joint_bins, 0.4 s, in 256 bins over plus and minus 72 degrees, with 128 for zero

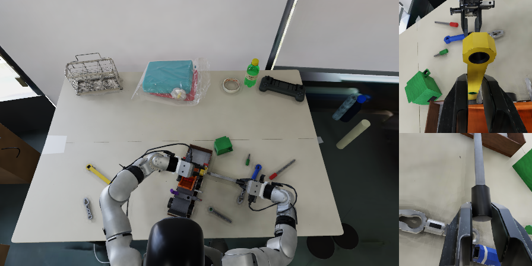R joints -18 -53 10 39 18 -37 64, 294 -218 34, 47 73 -49, 87 -28 41, 18. L joints -93 37 -114 33 -68 -39 -43, 314 -58 121, -8 -89 -45, -86 29 -43, 14. Camera -5 -37 995, 48 -2 -88, -3 -100 1

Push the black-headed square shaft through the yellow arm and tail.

128 128 128 128 129 128 128 0 128 128 128 128 128 128 128 0
